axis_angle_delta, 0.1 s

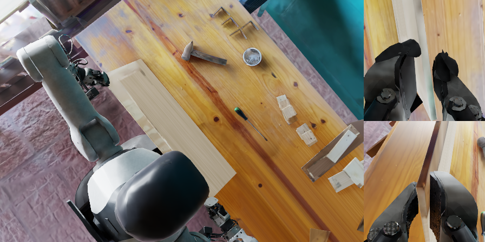R 142 -197 146, -2 97 -24, 63 20 75, 9. L 129 473 150, 50 -51 -70, -77 11 -63, 10. Camera 177 44 1456, 8 7 -99, 77 -63 2

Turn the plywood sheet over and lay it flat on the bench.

right position: 0.7 0.3 2.9; rotation: 0.46 0.80 -0.40 9.9; gripper: 0.0
left position: 1.1 0.3 3.2; rotation: -0.59 0.50 0.63 4.0; gripper: 0.0
